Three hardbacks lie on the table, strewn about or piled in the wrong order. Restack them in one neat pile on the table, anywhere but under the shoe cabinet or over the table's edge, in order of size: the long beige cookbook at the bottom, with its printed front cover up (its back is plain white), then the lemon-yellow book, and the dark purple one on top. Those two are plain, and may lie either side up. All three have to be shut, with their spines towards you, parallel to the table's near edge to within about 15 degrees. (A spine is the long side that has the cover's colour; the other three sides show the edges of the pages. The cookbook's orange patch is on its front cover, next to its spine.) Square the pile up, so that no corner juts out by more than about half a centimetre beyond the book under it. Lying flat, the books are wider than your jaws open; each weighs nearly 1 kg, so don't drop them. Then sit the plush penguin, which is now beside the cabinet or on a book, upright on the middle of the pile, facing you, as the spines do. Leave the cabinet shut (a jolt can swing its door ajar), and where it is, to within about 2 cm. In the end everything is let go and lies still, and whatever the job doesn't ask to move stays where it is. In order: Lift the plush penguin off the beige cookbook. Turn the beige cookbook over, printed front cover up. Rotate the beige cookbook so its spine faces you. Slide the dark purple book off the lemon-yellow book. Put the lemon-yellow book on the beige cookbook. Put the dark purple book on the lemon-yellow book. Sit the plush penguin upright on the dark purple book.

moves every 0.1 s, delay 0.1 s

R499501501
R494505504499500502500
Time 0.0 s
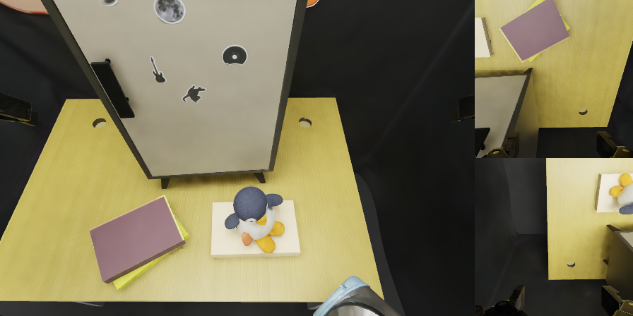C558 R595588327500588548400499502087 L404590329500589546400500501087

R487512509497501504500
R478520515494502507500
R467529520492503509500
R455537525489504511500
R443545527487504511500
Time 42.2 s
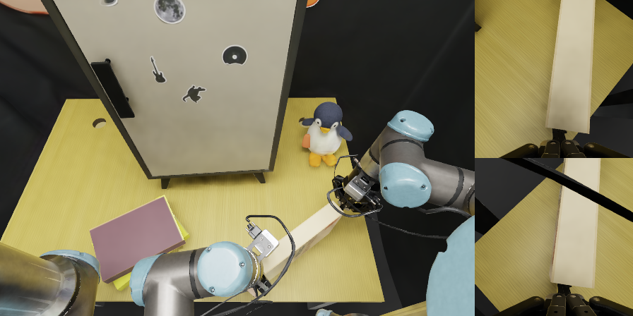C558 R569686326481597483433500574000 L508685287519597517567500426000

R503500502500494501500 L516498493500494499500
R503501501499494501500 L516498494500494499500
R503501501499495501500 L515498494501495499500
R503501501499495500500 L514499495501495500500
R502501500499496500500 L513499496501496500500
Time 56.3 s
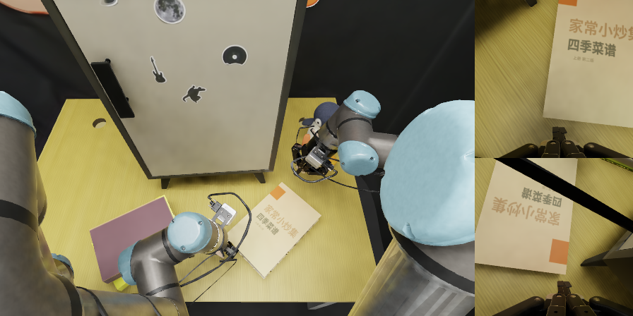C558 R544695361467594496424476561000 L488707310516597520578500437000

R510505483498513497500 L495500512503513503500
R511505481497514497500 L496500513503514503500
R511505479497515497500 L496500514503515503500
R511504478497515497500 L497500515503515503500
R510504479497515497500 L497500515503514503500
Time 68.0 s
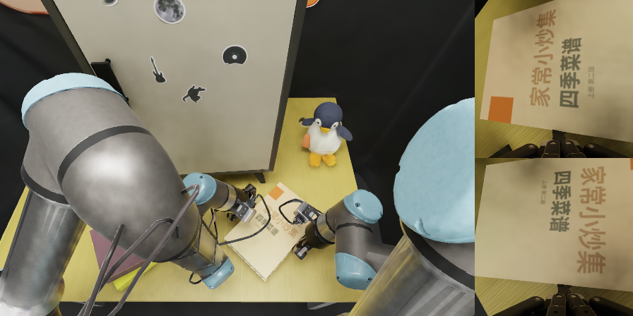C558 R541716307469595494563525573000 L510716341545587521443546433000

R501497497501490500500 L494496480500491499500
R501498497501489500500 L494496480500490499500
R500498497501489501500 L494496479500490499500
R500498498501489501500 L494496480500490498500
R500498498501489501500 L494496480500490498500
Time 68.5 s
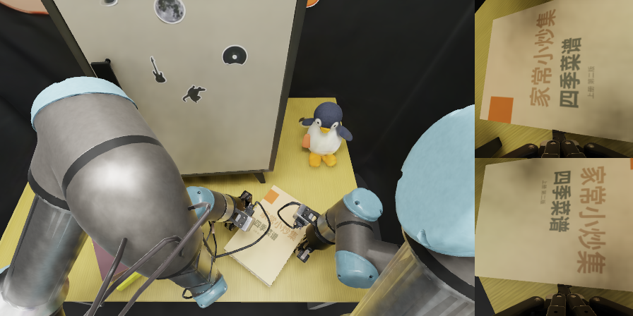C558 R542716305470595491555525580000 L507715336542587526450546427000

R500498498501488501500 L494496479500489498500
R499498498501489500500 L495497480500490499500
R499499498501489500500 L494497479500490499500
R499499498501488500500 L494497479500489499500
R499499499501489501500 L495497480500490499500
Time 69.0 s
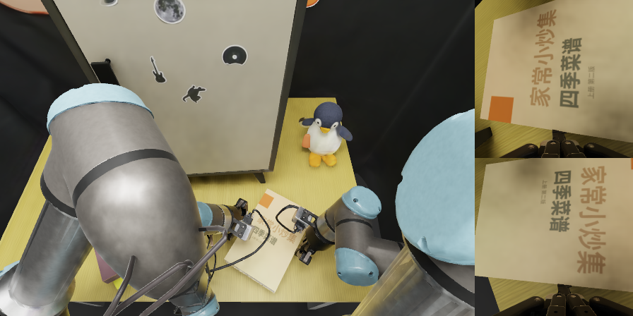C558 R542715303471595488547525585000 L504715331540587531458547422000

R498498499501488501500 L495497480500489498500
R498498499501488501500 L495497479500489498500
R498498500501489501500 L495497481500489498500
R497498500501488501500 L495498480500489499500
R497499500501487501500 L495498479500488499500
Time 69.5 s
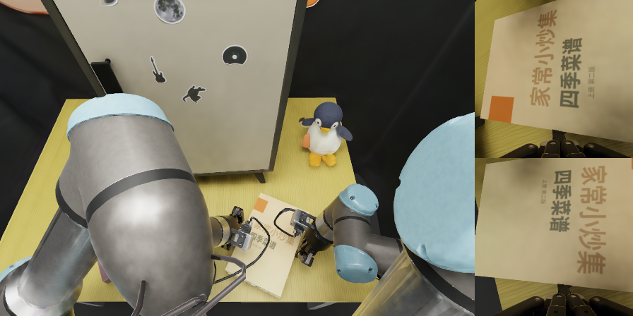C558 R542716302473595484535525590000 L501715324535587536469547417000

R497499500501488501500 L496498480500489499500
R497499501501488501500 L496497480500489499500
R496499501501487501500 L496497479500488498500
R496499501501488501500 L496497481500489498500
R495499501501487501500 L496497480500488498500
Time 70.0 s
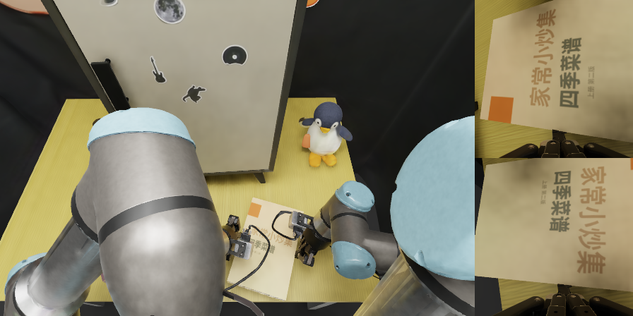C558 R542716302475595481523525594000 L498715318530587540479547414000

R495499501501487501500 L496497479500487498500
R495499501500487500500 L497497480500488498500
R494499501500486501500 L496497479500487498500
R494499502500486500500 L497497479500486498500
R494499502500486501500 L497497480500487498500
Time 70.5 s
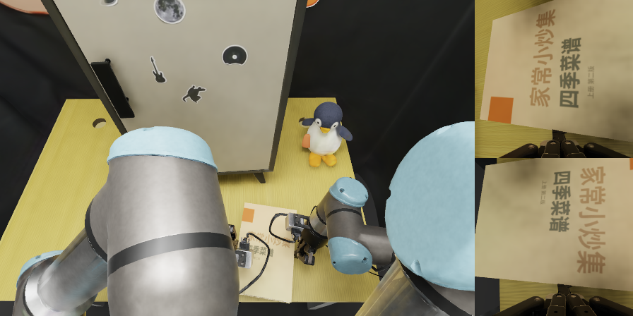C558 R541715302478595478510524596000 L496715312525587543491547412000

R493499502500486501500 L498497481500487499500
R493500502500487501500 L498497482500488499500
R493500502500487501500 L499497483500488499500
R493500502500488501500 L499497484500489498500
R494500501500491501500 L501497488500492498500
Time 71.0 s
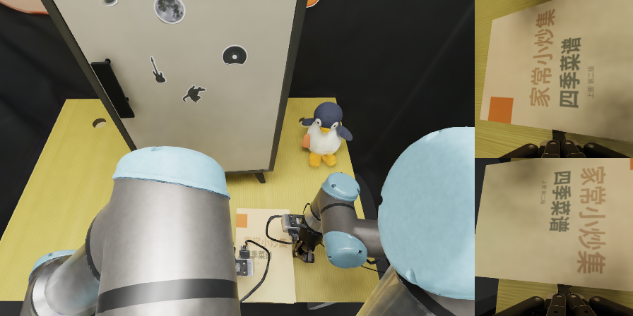C558 R540715303481595475497524597000 L493715307518587546503547412000

R494500501500492501500 L501497489500492498500
R494500501500493501500 L502497490500493498500
R494499502500492501500 L502497490500492498500
R494499502500492501500 L502497490501493498500
R494499502500493501500 L502497491501493498500
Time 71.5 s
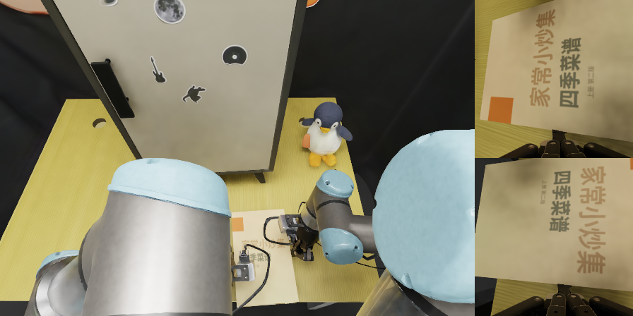C558 R539715303483595474488524596000 L492715303514587548511547412000

R494500501500493501500 L502497491501494498500
R494500500500494501500 L502497493500494498500
R495500500500495501500 L503497494500495499500
R495500500500495501500 L503497494500495499500
R495500500500495501500 L503498495500495499500
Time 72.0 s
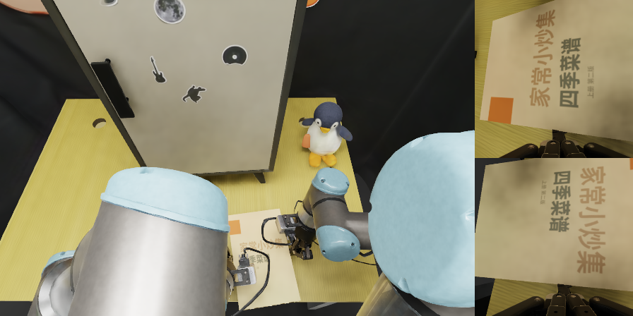C558 R538715304485595473482524595000 L491715301511586549516547413000

R495500500500495501500 L504498495500496498500
R496500501500496500500 L504498495500496498500
R496500501500496500500 L504498496500496498500
R496500500499496500500 L504497496500497498500
R495500500499496501500 L504497496500497498500
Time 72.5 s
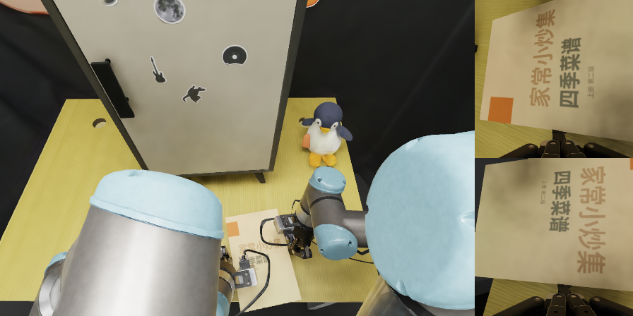C558 R537715304486595473478524595000 L491715299509587549520547414000

R495500500499496501500 L504497496501497498500
R495500500500496501500 L504497496501497498500
R495499500500497501500 L504497496501497499500
R495499499500497501500 L504497496500497499500
R496499499 L504497497500497499500
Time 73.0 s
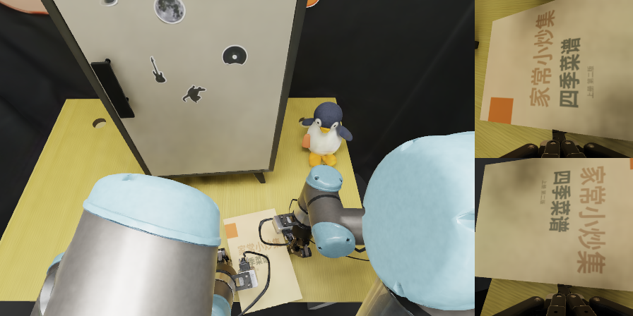C558 R537715305487595472474524594000 L491715298507586550523547415000

R496500499500497501500 L504498497500497498500
R496500500500497501500 L505498497500497498500
R497500500 L505498498500498498500
R497500499 L505498498
R497500499 L505498499
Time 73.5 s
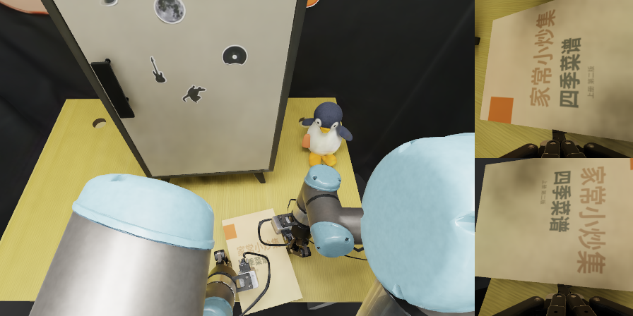C558 R536715305488595472472524593000 L490715297506586550525547416000

R497500499 L505498499
R498500499 L505498500
R498500499 L505498500
R498500498 L505498500
R498500498 L505498500
R494500500499494500500 L504498494500494498500
R491500503499489500500 L503498488500489498500
R491500503499489500500 L503498488500489498500
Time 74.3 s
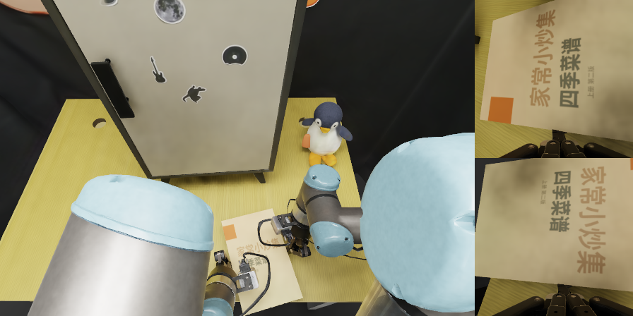C558 R536715305488595472470524592000 L490715297505586550527547416000

R489500505499486501500 L502497485500486498500
R487500505499483501500 L502497483501484499500
R484500507500481501500 L502497481501481499500
R483500508500478501500 L502498479501479499500
R481500508500477501500 L503498479501478498500
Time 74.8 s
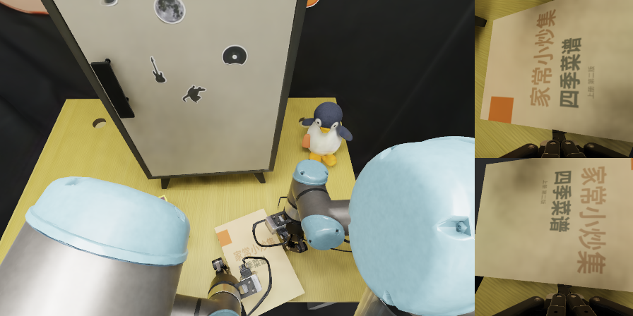C558 R533715307493595470456524587000 L489715292497586550540547421000

R480500509499477501500 L504498479500477498500
R479500509499476500500 L504498480500477498500
R478500509499476500500 L505498481500476498500
R477500509499476500500 L506497482501476498500
R477500508499477500500 L506497483501476499500
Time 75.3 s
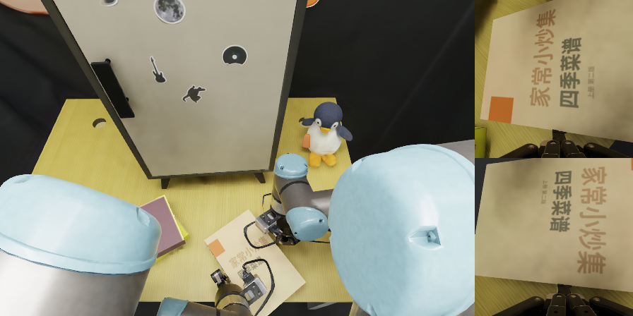C558 R528715311500595470437524574000 L489715286485586548557547433000

R482501505499482501500 L506497488501482499500
R481501505499482501500 L506498489501482499500
R481501505499482501500 L507498490501482499500
R484501503499485500500 L506498492500486499500
R483500504499484500500 L507498493500484499500
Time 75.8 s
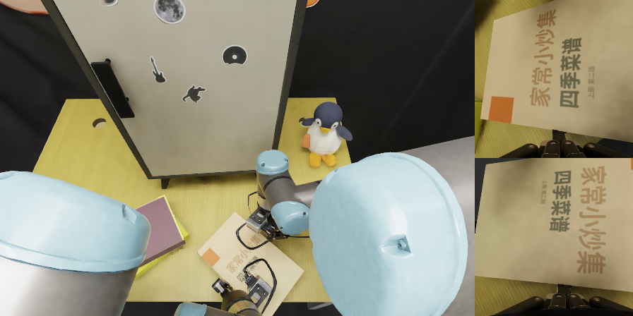C558 R523715314506595470424524561000 L489715282476586545569548445000

R481500504499483500500 L507498493500483499500
R484500503499485500500 L507498495501486498500
R482501503499484500500 L507499495501484499500
R481501503498483500500 L507499495501483499500
R484501501498486500500 L506499497501486499500
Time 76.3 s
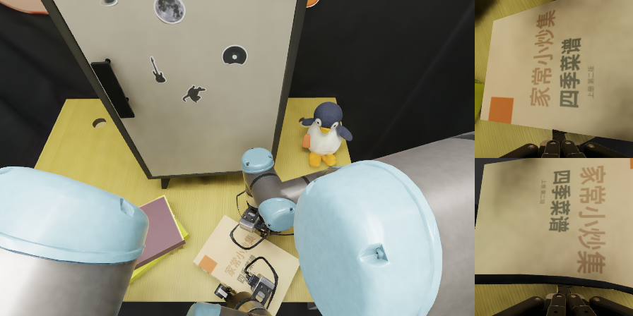C558 R518715317511595472415524546000 L491715279469586540578547459000

R483501501498484500500 L506499497501485499500
R482501502498483500500 L507499498501484499500
R485501500499486500500 L506499499501487499500
R483501501499485500500 L507499499500485499500
R482501501499484500500 L507499499500484499500
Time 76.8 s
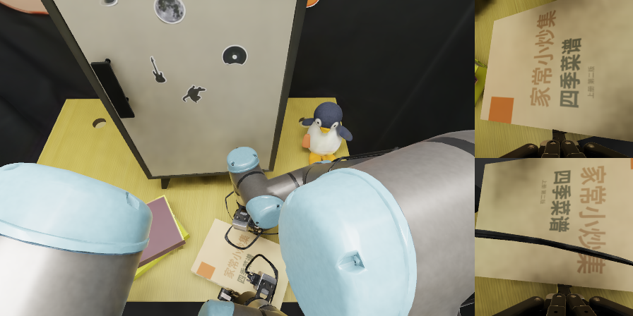C558 R513715319516595474408524532000 L492715277463586535583547472000

R485501500498486500500 L506499500500487500500
R483501500498485500500 L507499501501485500500
R482501500498484500500 L507500501501484500500
R484501499498486500500 L506500502501487500500
R483502499499485500500 L507500502501485500500
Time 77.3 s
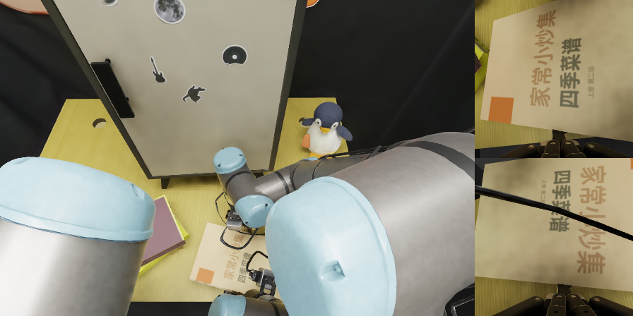C558 R508715321519595477405524519000 L493715276459586529587547483000

R482502499499483500500 L507500503501484500500
R484502498499485500500 L506499503501486500500
R485503498498486500500 L506500503501487500500
R487504497498488499500 L505501504501488500500
R490506497498491499500 L504504504501491500500
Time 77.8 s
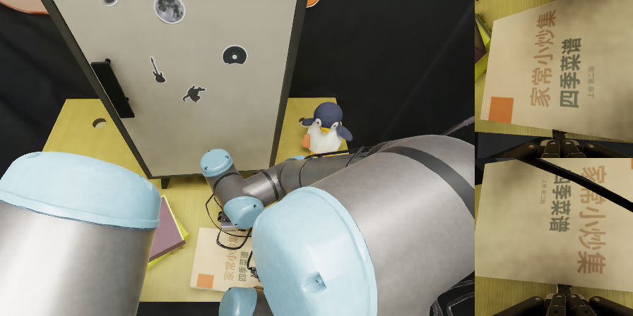C558 R503715322522595480403523503000 L495715276454586522588547498000

R493508496498493499500 L503506504501493500500
R496508496498496499500 L502506503501496500500
R498507496 L501506503
R499506496 L501505503
R500505496 L500504503
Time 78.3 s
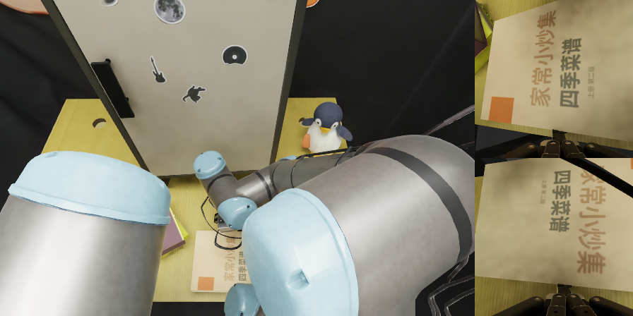C558 R501717323524595481403524497000 L496717276453586520588548504000

R500504497 L500503502
R500504497 L500503502
R500503498 L500502502
R500502498 L500502501
R500501500 L500501500
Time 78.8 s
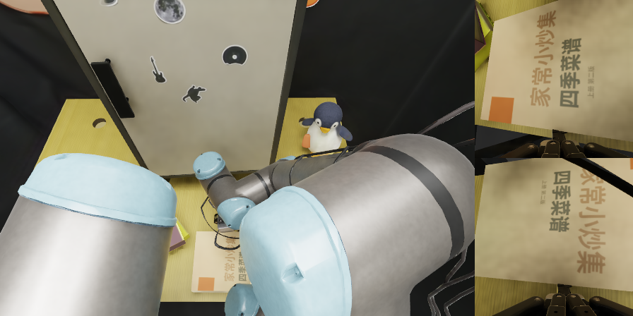C558 R500718323525595481403524496000 L496718276453586519588547504000

R500501501 L500501499
R500499504 L500499496
R500498507 L500498493
R500477507 L499478493
R500457507 L499457494
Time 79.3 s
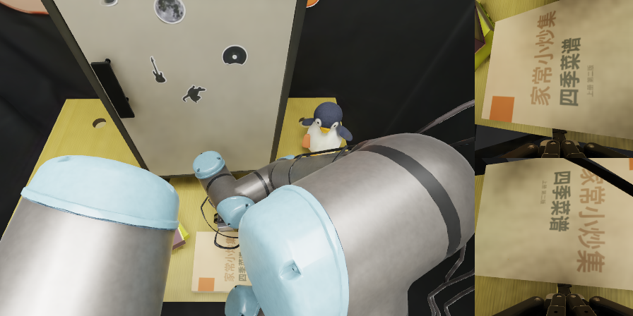C558 R500718323525595480403524496000 L497718276453586520588547504000

R500456505 L499457496
R500462504 L500464498
R500475502 L501476499
R501485501 L501487499
R501492501 L501493500
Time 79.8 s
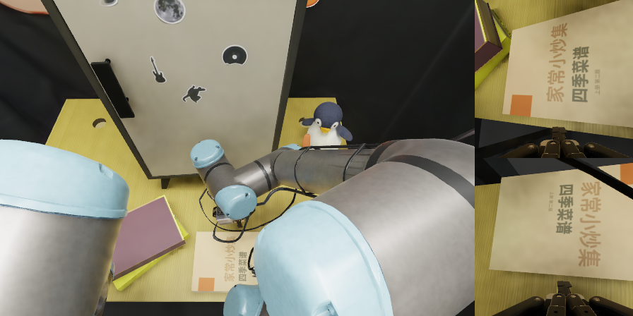C558 R500708324525595480403524496000 L496708274453586520588548504000

R500495501 L501496500
R500497501 L501498500
R500498501
R500498501
R500499501
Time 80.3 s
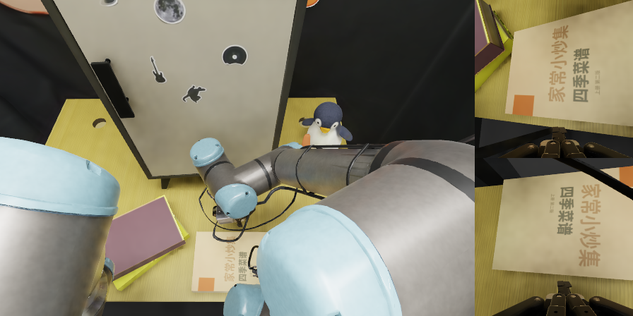C558 R500707324525595480403524496000 L496706274453586520588547504000

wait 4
L495500499498501499500
L483501496492502499500
L464501491485505498500
L445501485476508497500
L429501478469511495500
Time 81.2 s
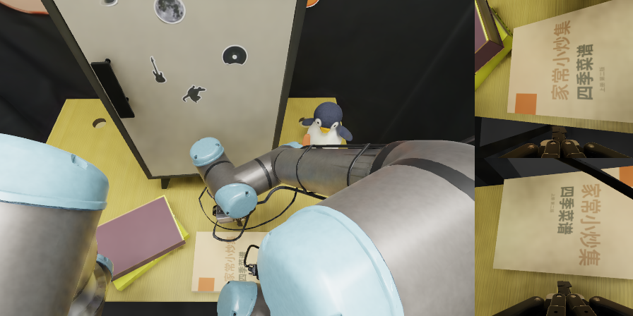C558 R500707324525595480403524496000 L493706273454587516588547500000

L419500472464513492500
L416499467463515489500
L420498464465515486500
L431498466469514486500
L447498472477511488500
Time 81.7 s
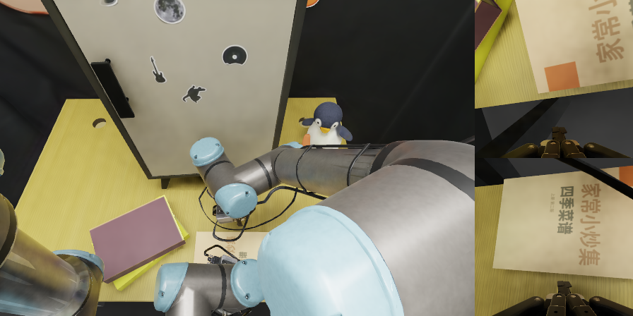C558 R500707324525595480403524496000 L470706265462592489590534473000

L465499480485508491500
L479499488491505495500
L488500493495502497500
L494500497
L496500499
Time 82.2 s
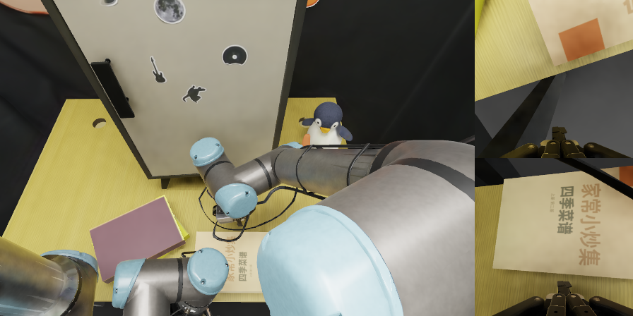C558 R500707324525595480403524496000 L460706260469592477590521462000

L498500499
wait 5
L500500501
L500500503500501500500
L499500505499502499500
L498500509497502497500
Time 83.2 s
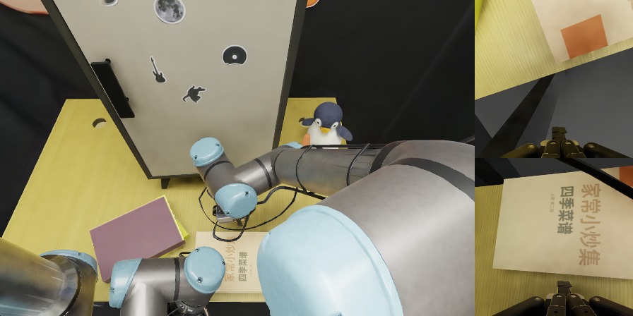C558 R500707324525595480403524496000 L459706259469592476590520462000

L497499512496503496500
L495499516494503494500
L494498519493504493500
L492498522492505491500
L490498525492506489500
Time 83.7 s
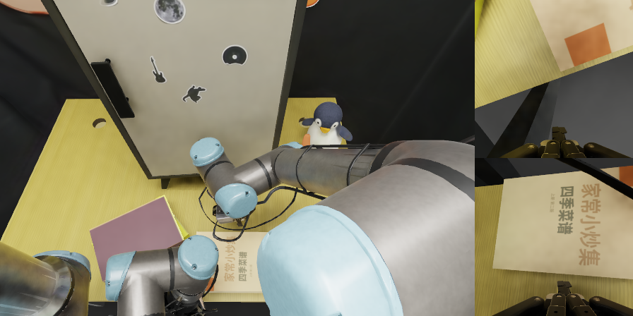C558 R500707324525595480403524496000 L458706263472592473590514458000

L488498528492506488500
L486498530492507486500
L483497533492507485500
L480497534493508483500
L476496536494508482500
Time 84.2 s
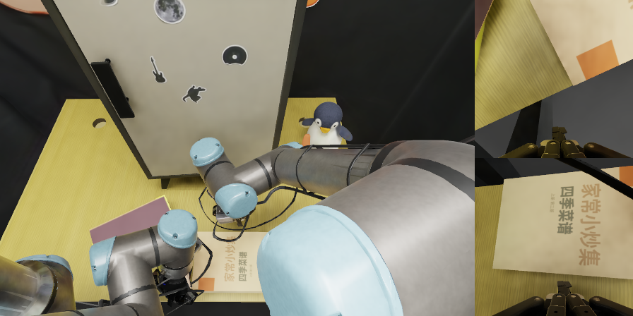C558 R500707324525595480403524496000 L454705272482592466587499451000

L472496537495508480500
L469496537497509480500
L465496537498509479500
L462496536500510478500
L458495535502510478500
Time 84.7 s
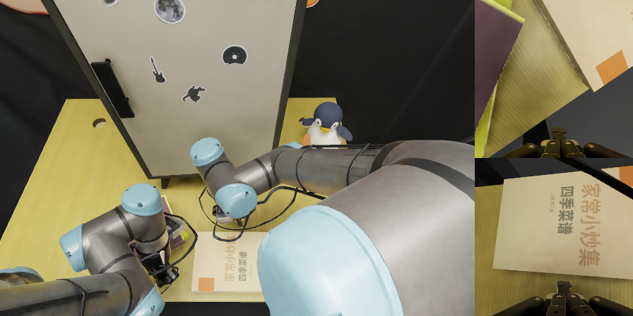C558 R500707324525595480403524496000 L445704282498593462581480445000

L455495533504510478500
L452495531506510479500
L450495529508509479500
L448495526509509480500
L446495523511509481500
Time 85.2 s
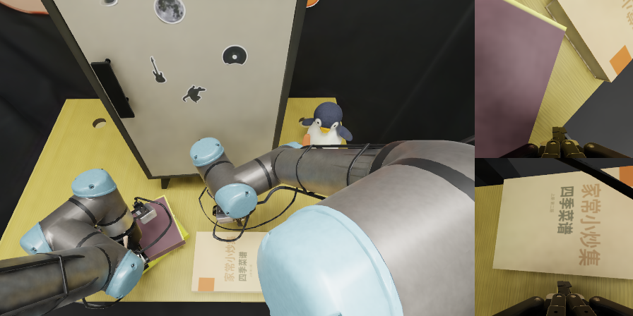C558 R500707324525595480403524496000 L432702292515593465568465436000

L445495520512509483500
L444495516513509484500
L445495513514509486500
L446495510514508488500
L448495507515508489500
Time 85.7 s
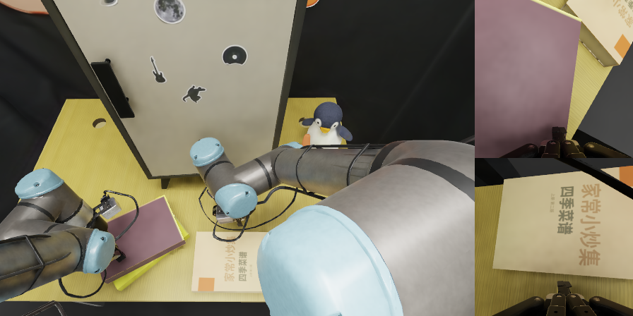C558 R500707324525595480403524496000 L417701297528592473556462427000

L450495504514507491500
L453495502514507492500
L457496500513506494500
L461496499512506495500
L466497498511505496500
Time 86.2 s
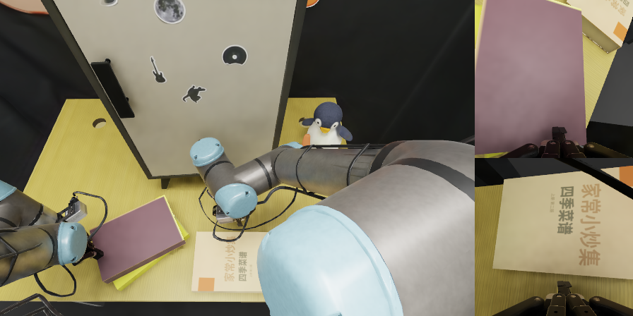C558 R500707324525595480403524496000 L401700299536592485546469417000

L471497497509504497500
L477498498507503497500
L484499498505502498500
L490499499503501499500
L494499500
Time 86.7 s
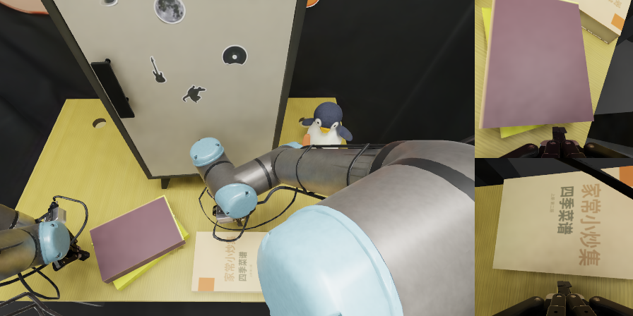C558 R500707324525595480403524496000 L393699298539592492541475413000

L497500501
L498500501
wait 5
R499499501501501501500
R494499502502504501500
R487499504504509502500
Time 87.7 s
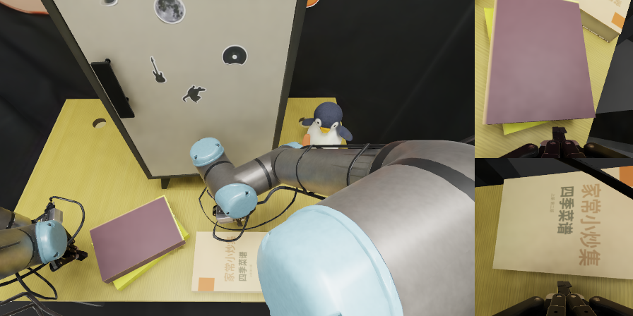C558 R500707324525595480403524496000 L392699298539592493541476412000

R477499506506515503500
R467498508507521504500
R458497509508526506500
R451497510509531507500
R445496510509535508500
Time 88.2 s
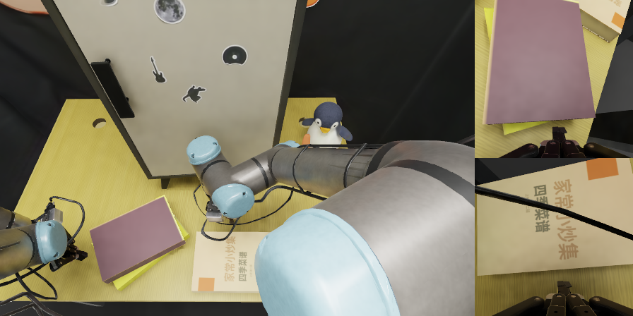C558 R493706326518597482403521514000 L392699298539592493541476412000

R440494510508538509500
R437492510507540509500
R436490509505541510500
R436489508504540510500
R437488506502539510500
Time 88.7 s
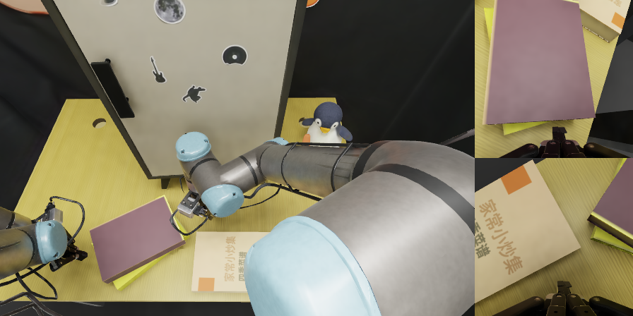C558 R476704329503599486415510552000 L392699298539592493541476412000

R441488505501536510500
R446488503500533510500
R453489502499528509500
R461490502499523507500
R471493501499517505500
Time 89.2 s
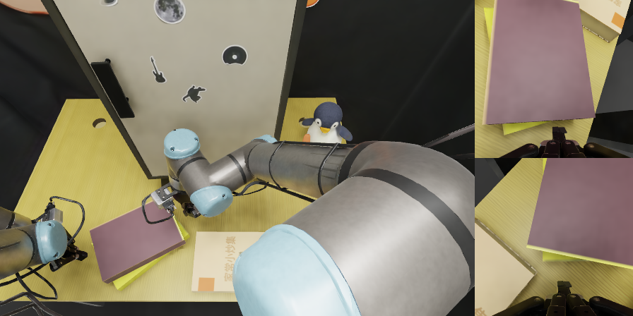C558 R459700330489599489439501579000 L392699298539592493541476412000

R481496501499511503500
R489498500499506502500
R494499500500503501500
R497500500
hold
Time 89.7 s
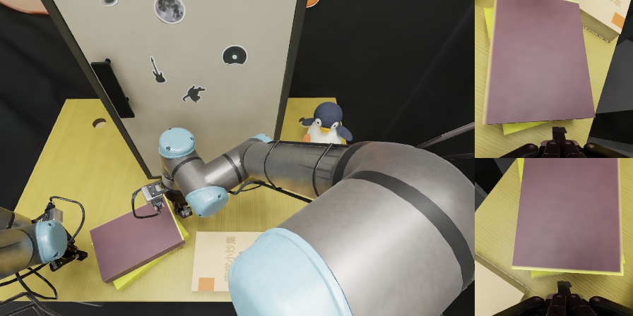C558 R453699331484598490448500585000 L392699298539592493541476412000

hold
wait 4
R501506500 L500505500
R501511500 L500510500
R501515501 L500514500
R501517500 L501516500
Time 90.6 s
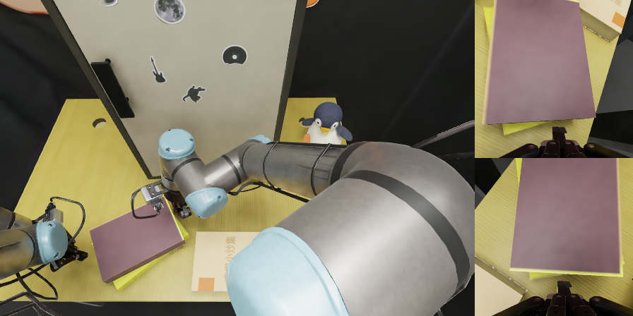C558 R453700331484598490448500586000 L392700298539592493541476412000

R501517500 L501517500
R501516500 L501516500
R501515500 L501515501
R501514500 L500513501
R501513500 L500512501
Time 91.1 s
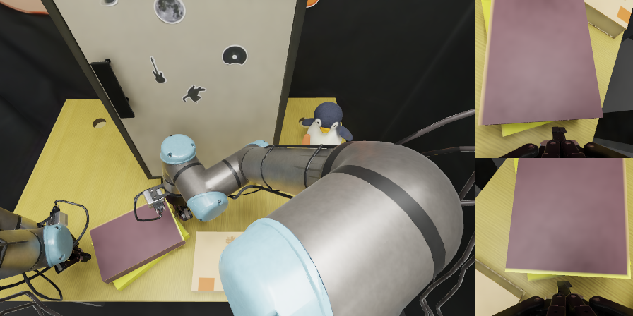C558 R453705331484598490448500586000 L392704298539592493541476412000

R501512500 L500511500
R501511500 L500510500
R501509500 L500509500
R501508500 L500508500
R501507500 L500508500
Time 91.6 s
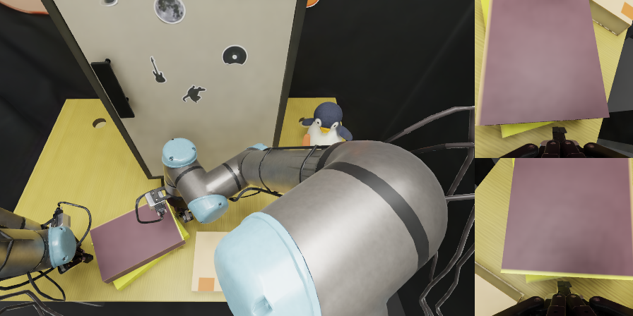C558 R453708331484598490448500586000 L392707298539592493541476412000

R501507500 L500507500
R501506500 L500505500
R500505500 L501504500
R500504499 L502504501
R499503499 L503503501
